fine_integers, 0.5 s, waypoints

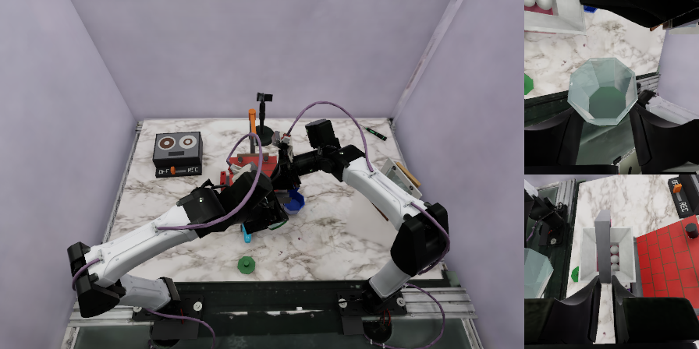R 285 3 250, -8 93 -35, 98 1 -21, 12. L 166 -5 263, 45 -52 -73, 8 -79 61, 54. Camera -158 45 954, 56 -2 -83, -2 -100 2
28493,254,24965,-15255,-13298,-8281,1187,16640,-517,26327,24454,2953,5458,5432

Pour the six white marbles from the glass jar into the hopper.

28519,255,24947,-15259,-13296,-8278,0,15509,-2414,23159,23357,121,9217,1394
